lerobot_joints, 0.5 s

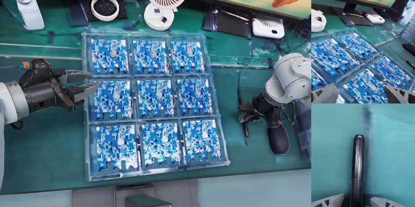R joints -12 -22 -16 -103 -24 -54 62, 298 -307 16, -24 0 -97, 0 100 0, 25. L joints 105 -50 -108 -106 -36 42 -65, 371 203 167, 41 -85 -33, -72 -53 45, 39. Camera 137 183 722, 29 -23 -93, -7 -97 22
{"right_j1.pos": -12.3, "right_j2.pos": -21.8, "right_j3.pos": -16.3, "right_j4.pos": -102.8, "right_j5.pos": -23.9, "right_j6.pos": -54.3, "right_j7.pos": 62.5, "right_grip.pos": 32, "left_j1.pos": 104.5, "left_j2.pos": -50.1, "left_j3.pos": -107.7, "left_j4.pos": -106.4, "left_j5.pos": -35.8, "left_j6.pos": 41.7, "left_j7.pos": -64.9, "left_grip.pos": 50}

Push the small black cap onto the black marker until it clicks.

{"right_j1.pos": 0.0, "right_j2.pos": -21.9, "right_j3.pos": -16.5, "right_j4.pos": -102.3, "right_j5.pos": -3.5, "right_j6.pos": -58.5, "right_j7.pos": 79.1, "right_grip.pos": 33, "left_j1.pos": 104.5, "left_j2.pos": -50.1, "left_j3.pos": -107.7, "left_j4.pos": -106.4, "left_j5.pos": -35.8, "left_j6.pos": 41.7, "left_j7.pos": -64.9, "left_grip.pos": 51}
